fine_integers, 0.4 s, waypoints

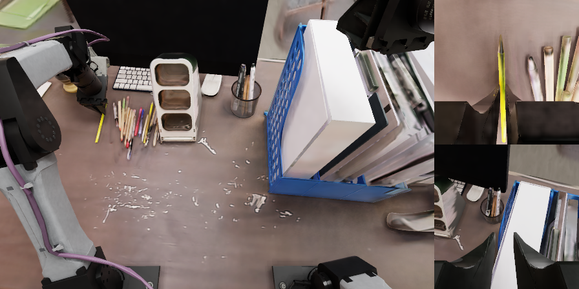R 318 -173 405, 93 17 -34, 18 -98 0, 20. L 476 370 17, 28 14 -95, 6 -99 -13, 5. Camera 55 -1 557, 48 0 -88, 0 -100 0
31751,-17310,40486,-24800,-2246,-17460,2036,47606,37016,1654,-29690,-540,-4284,520

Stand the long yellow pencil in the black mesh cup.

31747,-17298,40505,-24787,-2219,-17493,2110,47219,36398,2847,-29732,-400,-3973,0
